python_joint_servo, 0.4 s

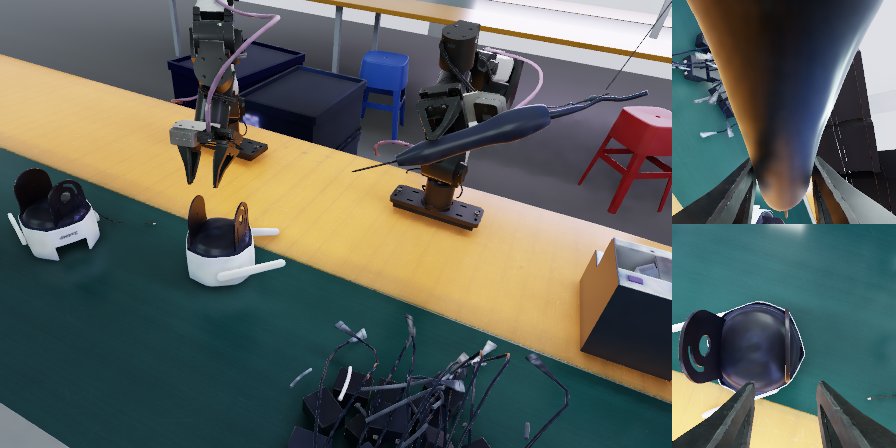R joints 36 90 66 -34 11 15, 336 -72 155, 52 15 -84, 30 -95 2, 40. L joints -7 18 31 -29 -16 -73, 225 295 274, 96 14 -26, 29 -31 90, 35. Camera 881 421 580, -75 -32 -58, -44 90 7
right.servo_j([0.633, 1.573, 1.150, -0.598, 0.186, 0.270])
right.gripper.move(0.040)
left.servo_j([-0.130, 0.310, 0.544, -0.503, -0.272, -1.282])
left.gripper.move(0.035)

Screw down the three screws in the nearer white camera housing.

right.servo_j([0.612, 1.673, 1.142, -0.478, 0.174, 0.256])
left.servo_j([-0.129, 0.310, 0.544, -0.501, -0.271, -1.282])
left.gripper.move(0.000)
